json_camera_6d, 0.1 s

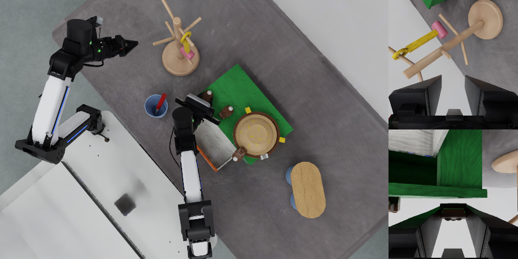R 45 -114 1187, 44 -71 55, -87 -49 7, 34. L -194 -262 1033, 71 -32 63, -68 -9 72, 34. Camera 1286, 0 -11 -99
{"right": {"position": [0.045, -0.114, 1.187], "rotation": [-0.218, 0.511, 0.831, -0.870, -0.489, 0.072], "gripper": 0.034}, "left": {"position": [-0.194, -0.262, 1.033], "rotation": [0.179, 0.943, 0.280, -0.684, -0.086, 0.725], "gripper": 0.034}}

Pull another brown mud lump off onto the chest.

{"right": {"position": [0.047, -0.114, 1.190], "rotation": [-0.219, 0.492, 0.843, -0.861, -0.503, 0.070], "gripper": 0.027}, "left": {"position": [-0.194, -0.262, 1.033], "rotation": [0.176, 0.944, 0.280, -0.684, -0.087, 0.724], "gripper": 0.034}}
